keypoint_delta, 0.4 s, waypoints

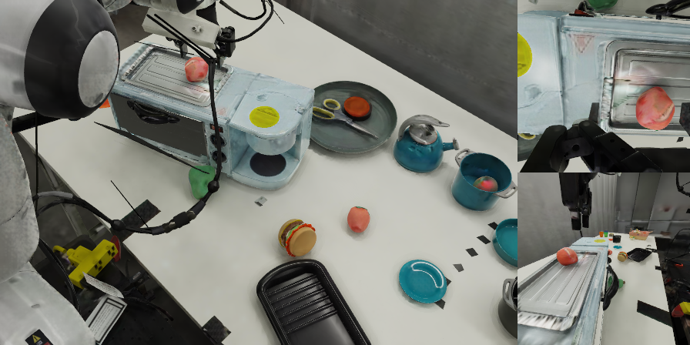R -118 688 855, -2 99 14, -94 -6 32, 77. Camera 982, 0 78 63, 100 0 0

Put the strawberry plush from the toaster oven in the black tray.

R496511546499498464508507486
